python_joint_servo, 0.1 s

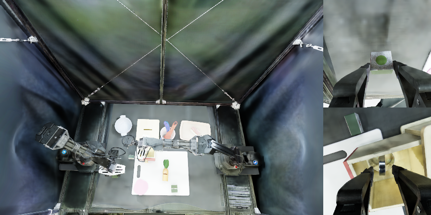R joints -4 44 -42 -2 78 12, 35 112 101, 3 16 -99, 97 -25 -1, 26. L joints -24 -14 55 -8 46 -109, -114 279 53, -10 0 -99, 1 -100 0, 37. Camera -212 11 1236, 44 -1 -90, 2 -100 2
right.servo_j([-0.063, 0.773, -0.726, -0.027, 1.353, 0.216])
right.gripper.move(0.026)
left.servo_j([-0.412, -0.249, 0.958, -0.133, 0.794, -1.908])
left.gripper.move(0.037)

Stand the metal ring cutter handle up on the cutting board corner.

right.servo_j([-0.062, 0.804, -0.703, -0.028, 1.325, 0.212])
left.gripper.move(0.024)
